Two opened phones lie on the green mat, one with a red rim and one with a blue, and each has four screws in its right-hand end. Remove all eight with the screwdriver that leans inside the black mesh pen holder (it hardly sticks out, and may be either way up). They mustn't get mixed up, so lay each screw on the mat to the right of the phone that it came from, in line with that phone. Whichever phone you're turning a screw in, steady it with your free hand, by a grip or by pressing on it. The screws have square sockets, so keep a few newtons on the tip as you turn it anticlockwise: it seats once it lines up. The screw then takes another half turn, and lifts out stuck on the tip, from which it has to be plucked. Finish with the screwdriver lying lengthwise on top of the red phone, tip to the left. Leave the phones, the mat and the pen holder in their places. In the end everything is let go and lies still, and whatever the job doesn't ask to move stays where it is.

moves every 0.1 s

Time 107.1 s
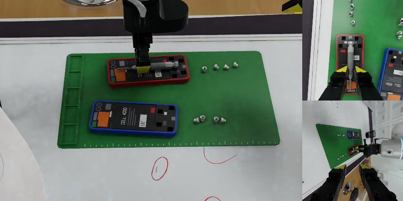C547 R552663458429569513433428517035e646589339 L495704461500600500509500400026e423564391

L499501500500500501517
hold
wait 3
L500499500
L500497500
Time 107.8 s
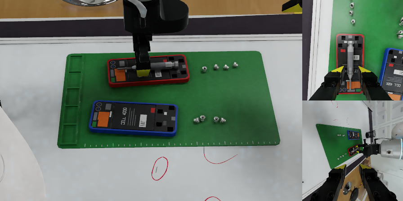C547 R552663458429569513433428517035e646589339 L495704461500600500509500400035e423564391

L500487501
L499478501
L492461501
L484450500
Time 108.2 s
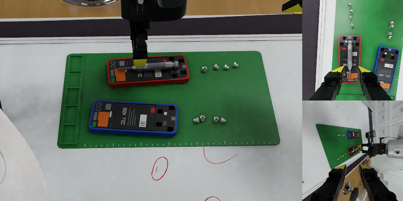C547 R552663458429569513433428517035e646589339 L492694461499600500509500400035e419559388

L478444502
L476444502e477468474
L485464501e487477482
L494483500
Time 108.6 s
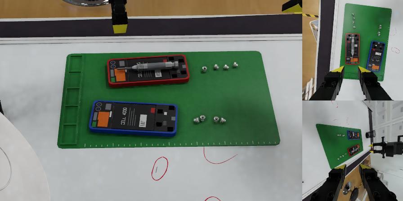C547 R552663458429569513433428517035e646589339 L485677462500600501510501400035e411550380

L500496496
L501499497
hold
hold
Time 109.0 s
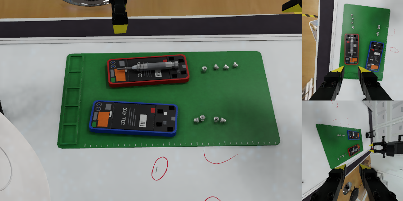C547 R552663458429569513433428517035e646589339 L485676461500600501509501400035e411550380

hold
hold
hold
hold
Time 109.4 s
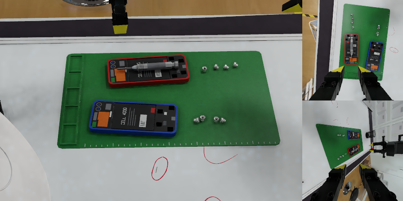C547 R552663458429569513433428517035e646589339 L485676461500600500509501400035e411549380

hold
hold
hold
hold
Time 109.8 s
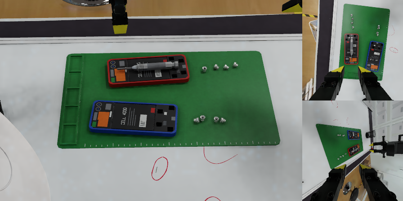C547 R552663458429569513433428517035e646589339 L485676461500600500509501400035e411549380

hold
hold
hold
hold
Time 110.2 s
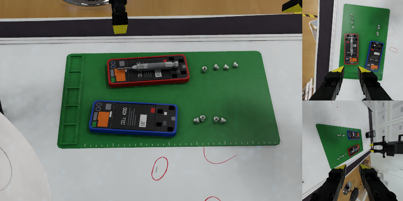C547 R552663458429569513433428517035e646589339 L485676461500600500509500400035e411549380

done
